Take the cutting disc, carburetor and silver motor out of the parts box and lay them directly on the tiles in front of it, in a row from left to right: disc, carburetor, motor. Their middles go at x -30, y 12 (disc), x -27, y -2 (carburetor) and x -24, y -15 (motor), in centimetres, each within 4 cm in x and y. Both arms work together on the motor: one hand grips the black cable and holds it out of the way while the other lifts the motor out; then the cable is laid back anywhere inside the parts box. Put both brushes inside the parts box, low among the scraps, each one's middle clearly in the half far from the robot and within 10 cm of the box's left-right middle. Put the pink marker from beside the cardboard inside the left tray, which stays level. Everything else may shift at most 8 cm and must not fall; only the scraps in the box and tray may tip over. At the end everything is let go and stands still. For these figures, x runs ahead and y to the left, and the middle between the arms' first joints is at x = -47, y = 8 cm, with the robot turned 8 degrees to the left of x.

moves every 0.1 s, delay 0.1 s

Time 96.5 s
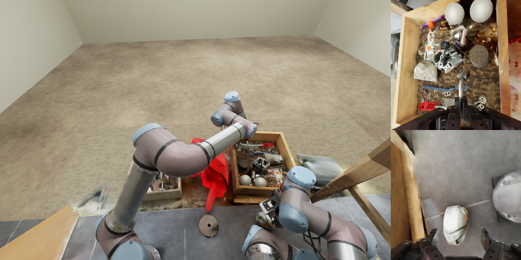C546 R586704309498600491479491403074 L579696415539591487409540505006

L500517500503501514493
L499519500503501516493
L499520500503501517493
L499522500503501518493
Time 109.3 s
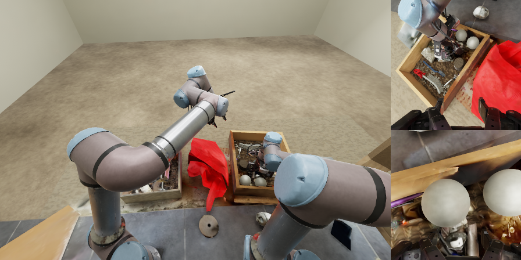C546 R590730368494598484407500537074 L535657412541591492420532449059

R500502498500500500460
R500500498500500500460
R500499498500500500460
R500498498
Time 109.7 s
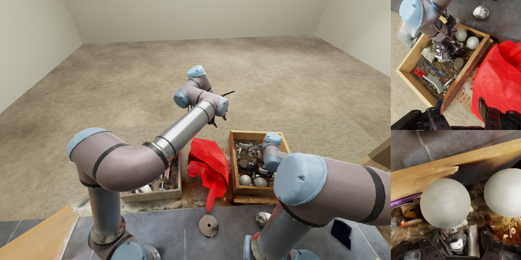C546 R590731368494598484407500537070 L535657412541591492420532449059

R498497502500500500460
R496496504500500500460
R493495509500500500460
R491494513500500500460
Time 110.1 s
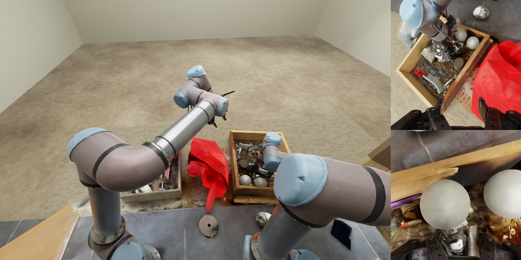C546 R589731368494598484407500537060 L535657412541591492420532449059

R490492514
R490490514
R492475511
R494461508
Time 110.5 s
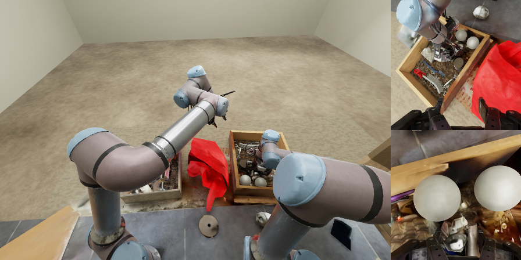C546 R587729371494598484407500537060 L535657412541591492420532449059

R496445505
R497433503
R498425502
R499421501
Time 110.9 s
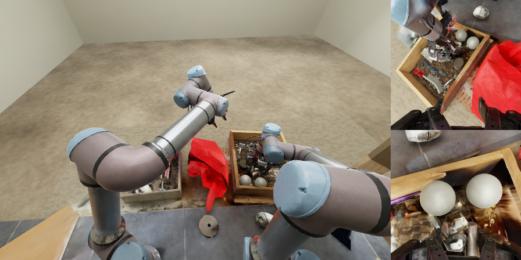C546 R586716372494598483407500537060 L535657412541591492420532449059

R499439500
R499457500
R499475499
R499487500
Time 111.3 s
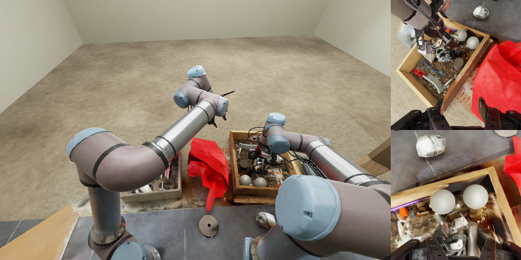C546 R586703373494598483407500537060 L535657412541591492420532449059

R500493500
R500496500
R500497500
hold
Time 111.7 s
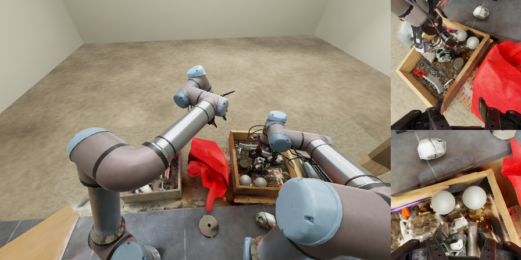C546 R586701373494598483407500537060 L535657412541591492420532449059

hold
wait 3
R493502492500498500490
R474503470500492500490
R449507436500484500490
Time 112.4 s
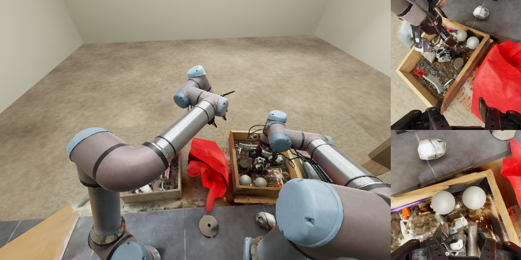C546 R585700372494598484407500537060 L535657412541591492420532449059

R427513398500474500490
R438512410500477500490
R434521386500472500490
R454518413500479500490
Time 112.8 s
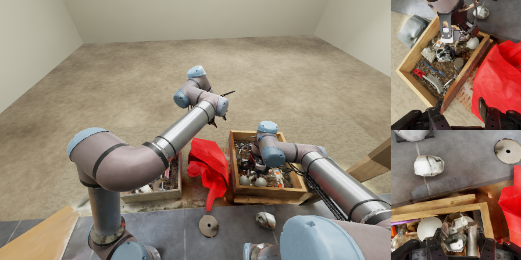C546 R571702354496598483402500521060 L535657412541591492420532449059

R453527393500475500490
R458534382500473500490
R469529403500478500490
R475532404500478500490
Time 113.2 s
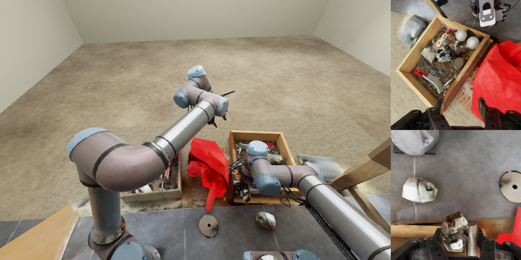C546 R558707330500598483400500501060 L535657412541591492420532449059

R484527424500483500490
R490520446500488500490
R495514466500492500490
R498508481500495500490
